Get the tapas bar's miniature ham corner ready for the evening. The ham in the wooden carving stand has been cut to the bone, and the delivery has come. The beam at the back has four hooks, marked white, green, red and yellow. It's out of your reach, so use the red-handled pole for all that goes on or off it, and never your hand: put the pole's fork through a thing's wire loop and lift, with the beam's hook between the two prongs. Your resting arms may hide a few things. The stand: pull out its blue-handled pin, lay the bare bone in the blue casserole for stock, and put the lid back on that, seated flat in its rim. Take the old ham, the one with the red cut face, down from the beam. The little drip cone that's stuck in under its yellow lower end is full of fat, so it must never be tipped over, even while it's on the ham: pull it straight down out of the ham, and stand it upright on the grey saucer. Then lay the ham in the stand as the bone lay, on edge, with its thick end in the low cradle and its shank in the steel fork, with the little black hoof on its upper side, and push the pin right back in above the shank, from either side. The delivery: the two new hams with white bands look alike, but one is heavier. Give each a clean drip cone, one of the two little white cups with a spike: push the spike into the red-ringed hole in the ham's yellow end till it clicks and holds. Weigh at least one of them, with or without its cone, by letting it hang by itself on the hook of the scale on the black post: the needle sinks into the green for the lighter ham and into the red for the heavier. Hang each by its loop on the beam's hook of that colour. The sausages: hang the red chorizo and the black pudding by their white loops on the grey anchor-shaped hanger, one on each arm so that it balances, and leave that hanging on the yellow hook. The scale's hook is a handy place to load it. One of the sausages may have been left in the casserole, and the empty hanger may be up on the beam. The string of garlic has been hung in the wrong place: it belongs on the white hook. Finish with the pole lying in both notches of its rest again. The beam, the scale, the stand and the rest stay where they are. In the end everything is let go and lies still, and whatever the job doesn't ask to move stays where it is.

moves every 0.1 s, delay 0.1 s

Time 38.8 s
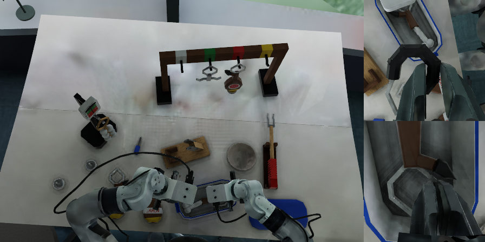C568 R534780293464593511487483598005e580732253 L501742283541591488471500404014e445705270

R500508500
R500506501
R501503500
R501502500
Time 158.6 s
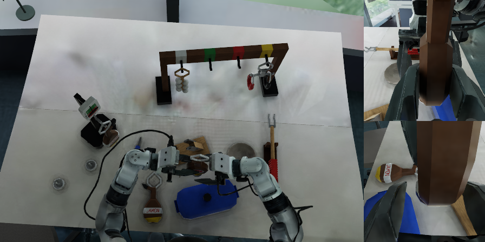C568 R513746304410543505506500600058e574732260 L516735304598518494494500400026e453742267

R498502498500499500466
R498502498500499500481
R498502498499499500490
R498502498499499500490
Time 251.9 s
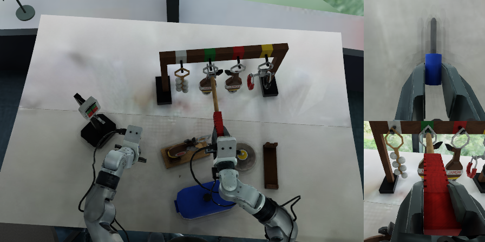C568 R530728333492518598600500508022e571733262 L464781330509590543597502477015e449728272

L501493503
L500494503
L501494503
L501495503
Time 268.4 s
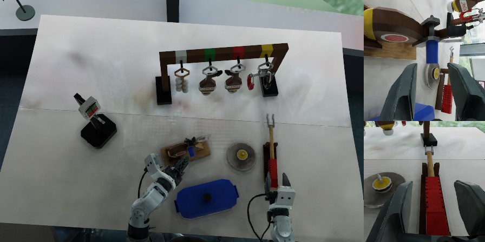C568 R579763307505518598600500495045e584737218 L506759316550542575549414515032e470763245

hold
hold
hold
hold
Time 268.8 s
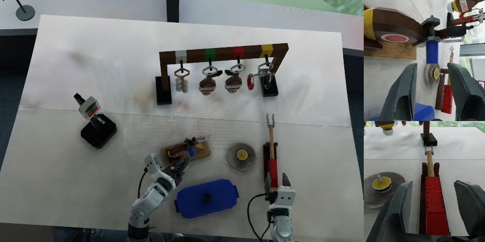C568 R579763307505518598600500495045e584737218 L506759316550542575549414515032e470763245

done
